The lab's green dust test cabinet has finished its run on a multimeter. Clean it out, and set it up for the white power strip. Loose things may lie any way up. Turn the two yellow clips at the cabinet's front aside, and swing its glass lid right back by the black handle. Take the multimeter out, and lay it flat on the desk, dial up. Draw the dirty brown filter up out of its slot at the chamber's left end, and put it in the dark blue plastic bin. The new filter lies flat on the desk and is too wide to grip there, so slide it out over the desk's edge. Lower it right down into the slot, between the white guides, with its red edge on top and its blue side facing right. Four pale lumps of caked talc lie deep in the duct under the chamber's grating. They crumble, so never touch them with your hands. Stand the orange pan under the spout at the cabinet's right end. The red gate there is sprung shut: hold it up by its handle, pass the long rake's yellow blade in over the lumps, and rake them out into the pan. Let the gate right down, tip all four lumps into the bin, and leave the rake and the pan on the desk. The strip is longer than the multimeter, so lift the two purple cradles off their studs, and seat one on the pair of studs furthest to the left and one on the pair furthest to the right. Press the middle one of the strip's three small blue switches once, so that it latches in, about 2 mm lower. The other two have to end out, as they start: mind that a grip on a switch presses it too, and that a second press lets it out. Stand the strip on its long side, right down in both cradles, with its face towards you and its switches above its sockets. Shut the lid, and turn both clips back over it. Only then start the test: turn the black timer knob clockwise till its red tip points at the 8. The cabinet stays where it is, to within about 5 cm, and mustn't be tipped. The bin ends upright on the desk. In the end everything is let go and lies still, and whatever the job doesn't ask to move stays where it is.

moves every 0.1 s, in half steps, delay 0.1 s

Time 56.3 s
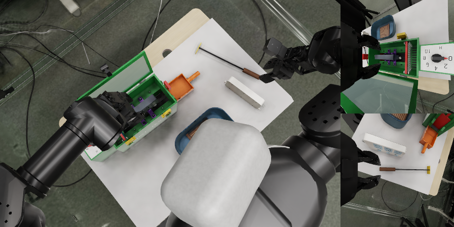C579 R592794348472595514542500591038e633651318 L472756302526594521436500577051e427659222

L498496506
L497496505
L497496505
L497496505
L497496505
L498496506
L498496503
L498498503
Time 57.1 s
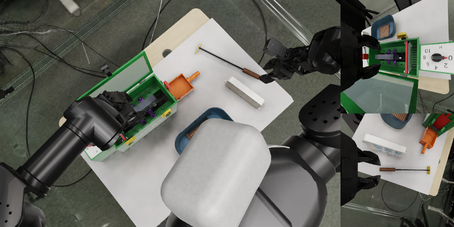C579 R592794347471595513542500591038e633651318 L472756302526594522436500577051e427659222

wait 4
L505514506
L510530510
L515542506
L514544505
L514540505
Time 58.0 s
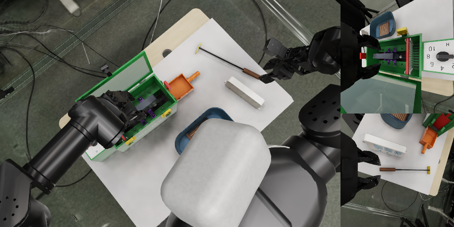C579 R592794347471595513542500591038e633651318 L474762304526594522436500577051e429662224

L514538505
L509522501500502500460
L503510499500500500460
L500502500500500500467
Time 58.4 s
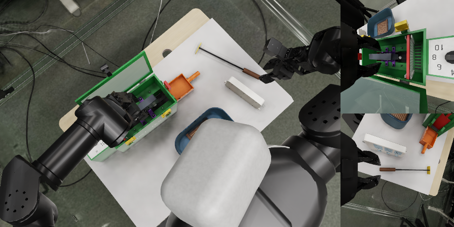C579 R592794347471595513542500591038e633651318 L476767305526594522436500577034e431666225

L502500501500500500485
L502500501500500500487
L500500500500500500487
L501500498500500500487
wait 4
L500466500
L500432500
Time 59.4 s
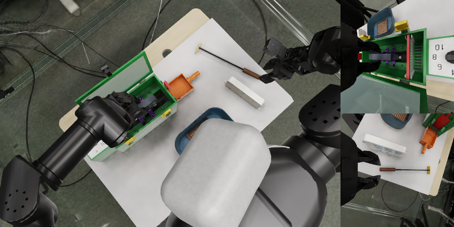C579 R592794347471595513542500591038e633651318 L476767304526594522436500577024e431665225

L499400509
L502390508
L502390497501496496490
L504392483498492489490
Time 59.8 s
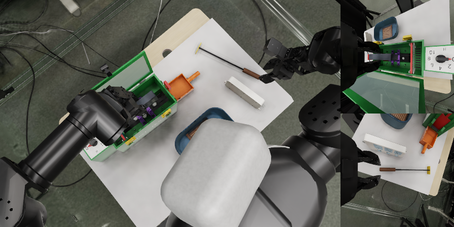C579 R592794347471595513542500591038e633651318 L476749303527594521436502576024e428657223

L509406441491478474490
L516416409486466461490
L516428392483460457490
L517432393483458457490
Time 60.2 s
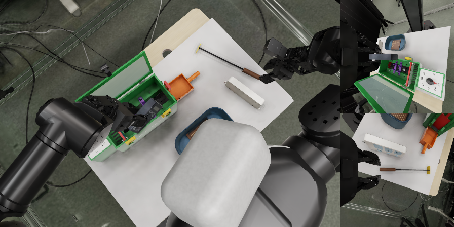C579 R592794347471595513542500591038e633651318 L481729286546587519424528559024e422654207

L512506411484464460490
L506580431486468464490
L513622431482470466490
L516630434482472466490
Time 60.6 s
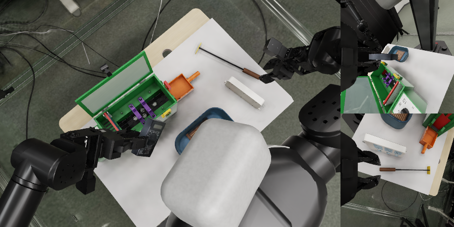C579 R592794347471595513542500591038e633651318 L483735272561576523423550539024e420661188

L513632439484472467490
L511634437483472469490
L512632436481474468490
L511632437481474468490
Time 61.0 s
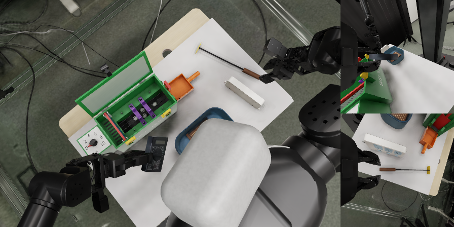C579 R592794347471595513542500591038e633651318 L485764260574560530434573516024e425674177

L511626445483474471490e538570487
L512618447486476474490e541572497
L508590467491484482490
L504570481494492491490
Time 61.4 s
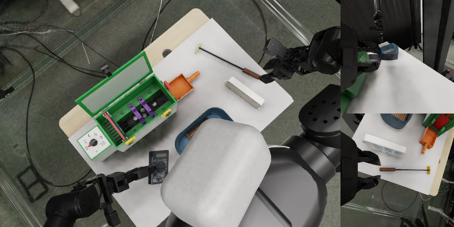C579 R592794347471595513542500591038e633651318 L487784251578550536446584501024e431685176

L503552495498496496490
L502548497
L503528499
L502510501
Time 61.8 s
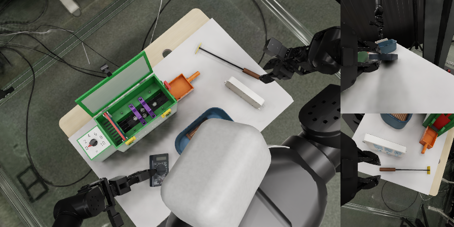C579 R592794347471595513542500591038e633651318 L487795249579549538448585498024e435691179

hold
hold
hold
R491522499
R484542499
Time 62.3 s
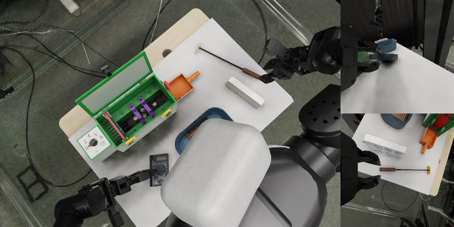C579 R591795348471595514543499590038e632652318 L487795249579549538448585498024e435692180

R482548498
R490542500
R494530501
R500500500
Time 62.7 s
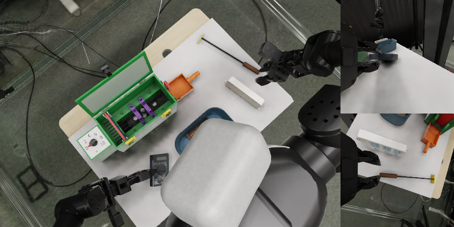C579 R589801348471595514543500590038e629656320 L487795249579549538448585498024e435692180

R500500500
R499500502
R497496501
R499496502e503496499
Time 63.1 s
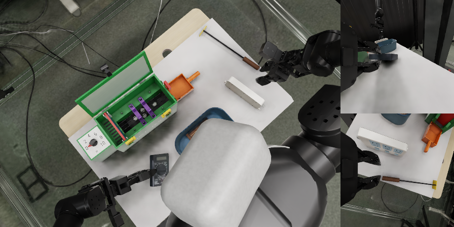C579 R590800347472595513543500591038e629656320 L487795249579549538448585498024e435692180

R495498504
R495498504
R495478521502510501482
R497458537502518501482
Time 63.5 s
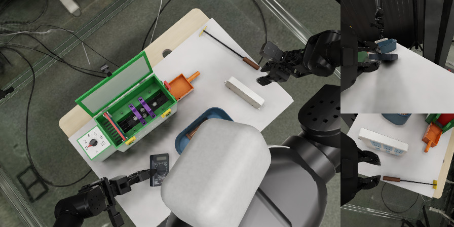C579 R591800347472595513544500590036e629655320 L487795249579549538448585498024e435692180

R494460554502522501508
R492474558502524501516
R491486538502514501514
R495494518502502501505
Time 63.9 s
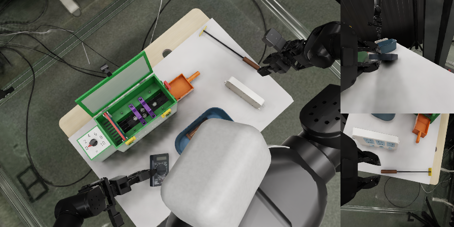C579 R591794356475595518557500582040e631652319 L487795249579549538448585498024e435692180

R498498506
R498498506
R495498504
R497498505
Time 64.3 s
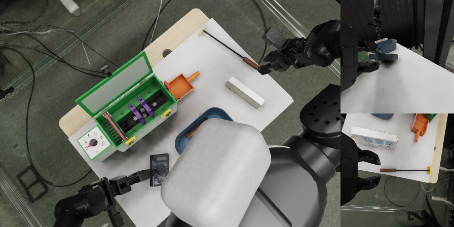C579 R591794356474595518557500582040e631652319 L487795249579549538448585498024e435692180

R497498505
R497498505
R497498505
R497498505
R495498504
R496498502
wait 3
R493520503
R488542507
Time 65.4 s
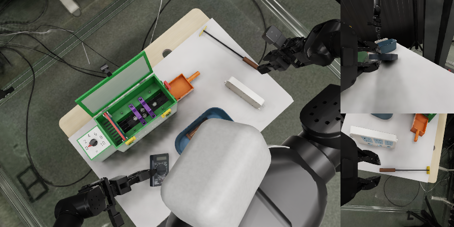C579 R590794357474595518557500582040e630653319 L487795249579549538448585498024e435692180

R490552500
R497550498
R501536498
R501526498
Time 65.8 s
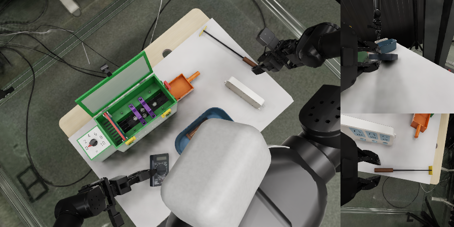C579 R587803359474595518557500582040e625659323 L487795249579549538448585498024e435692180

R504514498498500499466
R502508494498500499466
R503504495498500499475
R503504495498500499490
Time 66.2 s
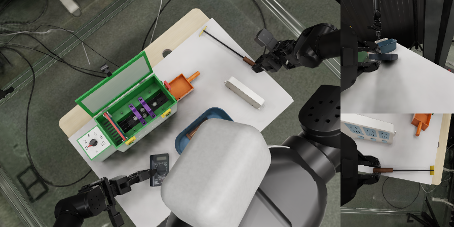C579 R587804359474595518557500582018e624661324 L487795249579549538448585498024e435692180

R503504495498500499490
R505504493498500499490
R505504493
R503504495
R503504495
R503504495
R503504495
R503504495
R503504495
R503504495
R503504495
R503504495
R503504495
R503504495
R503504495
R503470495 L500500500500500500540
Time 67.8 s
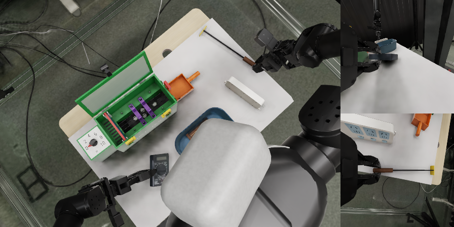C579 R587804359474595518557500582018e624660323 L487795249579549538448585498024e435692180

R503436495 L500500500500500500540
R478432514502478501490 L479478488500500500540
R452446528503454502490 L457456478500500500540
R432462536502436501490 L449424482502500501531
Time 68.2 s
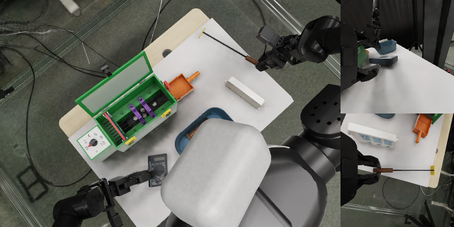C579 R585794359473595512541500591018e627655322 L484791247579548537449586498070e433688177

R430472539501426498490 L457400495503500502520
R425476543503422499490 L454386529514508512500
R427478542503422499490 L446386555520514521496
R431480540504426498490 L440386573525516524489
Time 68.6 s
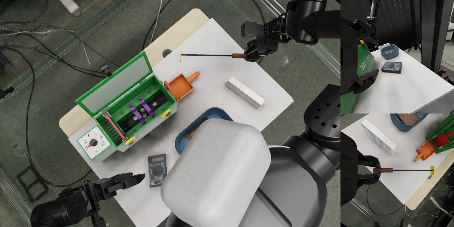C579 R573789364472596497492501600018e622657326 L477774248578550537445583504091e428678171

R431480540504428498490 L440388573526518525489
R440482531501438498490 L450392577528520526486
R451486529503450499490e453532516 L457392584530520528490
R456502508503468499490e468528507 L509430596531522529486
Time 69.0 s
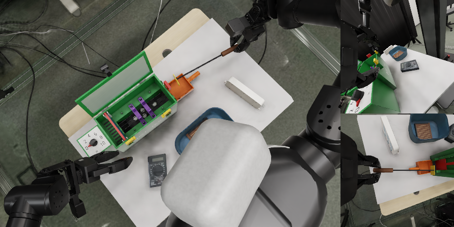C579 R561786371478596485445500584018e612662331 L466752263573557536433569526077e424669173

R455518484500486500490 L559466608535524531489
R475514480498494499490 L595488606534528528486e503538570
R491504492 L595492606533528530490e509542579
L586504612533526530492
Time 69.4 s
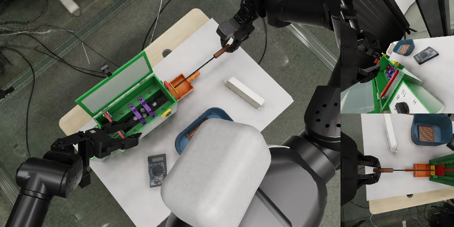C579 R554787370480597484437500577018e607665332 L478747287564566539426539555060e424672187

L575512617534526528500
L556526616530524528500
L547532612528522526500
L534528589522516520500
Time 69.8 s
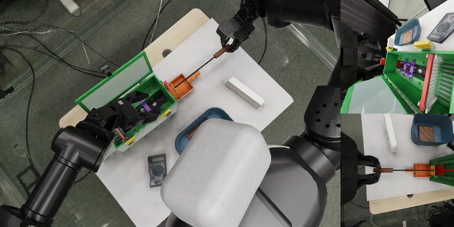C579 R554787370480597484436500577018e607665332 L489750309558568544432513572057e427678203

L524522565514512515500
L509514533506506509500
L502504511
L497502501
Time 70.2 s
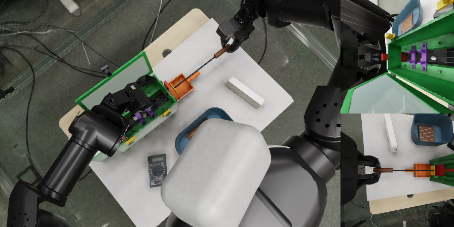C579 R554787369480597484436500577018e607665332 L494753320556569546437500577056e432680214

L497500501
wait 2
R495500497 L509516511
R492500494 L522530520
R490498493 L530536520
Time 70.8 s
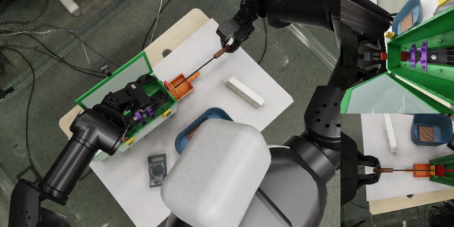C579 R554788369480597484436500577018e607665332 L495755321555570546437499577056e433681216

R490498493 L528536519
R489496495501500503490 L515522510500498500463
R489496495 L506508502500498500463
R494496498 L500502500500500500471
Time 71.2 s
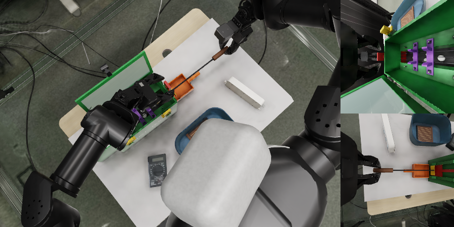C579 R552788367480597484436500577018e607665332 L499760324555569546436499577040e437684220

R496498499 L498502499498500499489
R498498503 L498502499498500499489
R498498503 L498502499500500500489
R498498503
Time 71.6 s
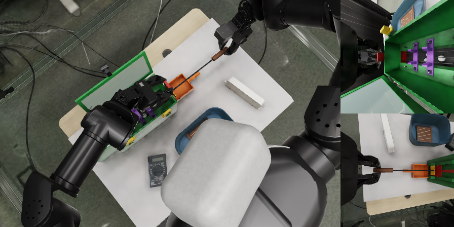C579 R551787367479596483436500577018e608665332 L499760324555569546436500577032e437684220

R498498503
R498498503
R498498503
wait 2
R497500498 L498484499
R495500497 L498466499
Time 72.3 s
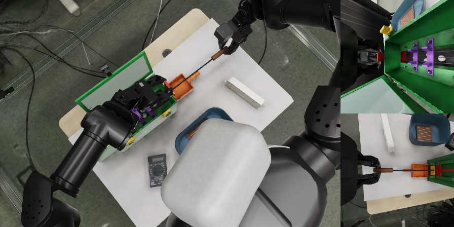C579 R552787367479597484437499577018e608665332 L499760324555569546436499577032e437684219

R491500496 L500454500
R489500495 L500454500
R491500496 L500456500
R495500497 L500458500
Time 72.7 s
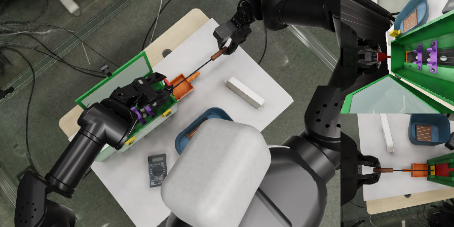C579 R550787367479597484437500577018e607665332 L499751324555569546436499577032e435681219

L500474500
L500490500
hold
hold
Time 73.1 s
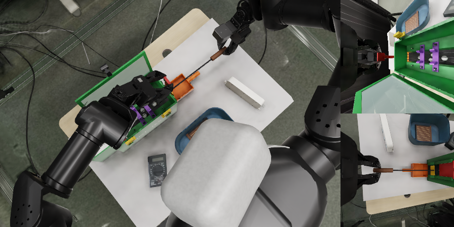C579 R550787367479596484437500577018e607665332 L499748324555569546436499577032e434679219

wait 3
R492500494
R488500489
R485498487
R485498487
R483500489
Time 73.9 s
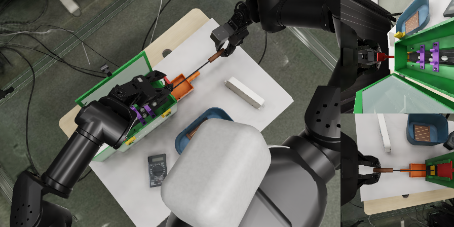C579 R548787364479596484436500577018e607665332 L499748324555569546436499577032e434679219

R485500487
R485500487
R485498487
R490498493
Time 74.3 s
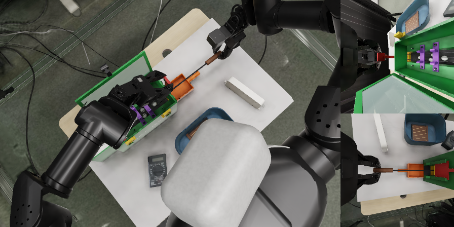C579 R545787362479597484437500577018e607665333 L499748324555569546436499577032e434679219

R494500498
hold
hold
hold
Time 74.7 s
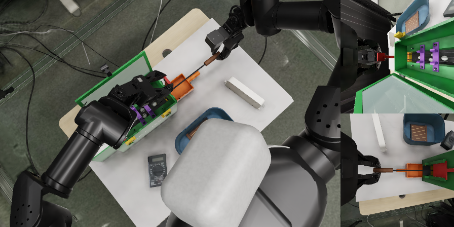C579 R544787361479596484436499577018e606665333 L499748324555569546436499577032e434679219

R480498484
R457496463
R435496446
R432496444
R432496444
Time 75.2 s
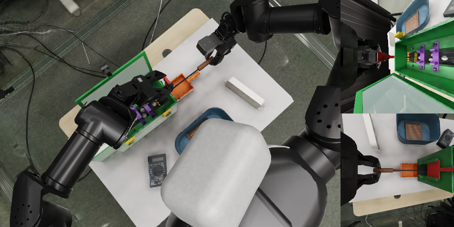C579 R534787353480597484437500578018e604666334 L499748324555569546436500577032e434679219

R429496441
R429498441
R429498441
R434498445e468530497
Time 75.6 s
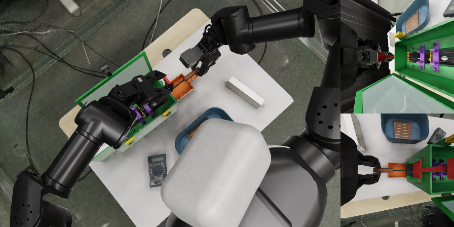C579 R522787343480597484437500578018e598668335 L499748324555569546436500577032e434679219

R437498447e469532496
R461514461501500498490
R483526479503500495490
R517522507
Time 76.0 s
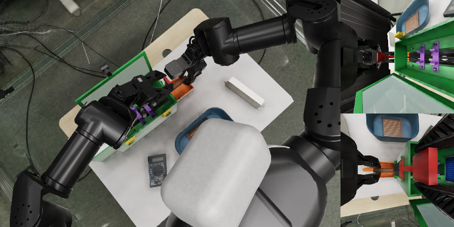C579 R511788335480597485437499578018e592673334 L499748324555569546436500577032e434679219

R540512527
R557508541
R558508540
R558506540
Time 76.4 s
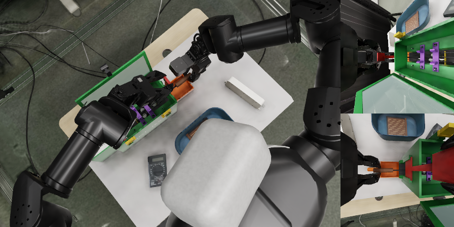C579 R517789340480597486437499577018e594672334 L499748324555569546436500577032e434679219

R559506541
R559506541
R561506539
R561506539
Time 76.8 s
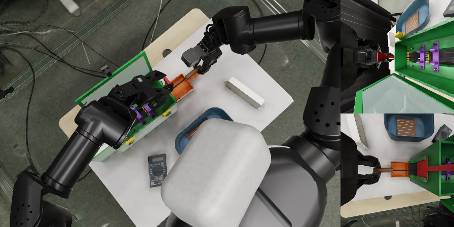C579 R528790350480597486437498577018e600670333 L499748324555569546436500577032e434679219

R559506541
R558506540
R559506538e521502490
R552506533e518504491
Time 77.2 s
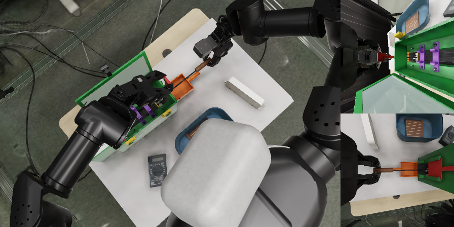C579 R537790357480597486436499577018e604668333 L499748324555569546436500577032e434679219

R544506528
R538504526
R541502525
R541502525
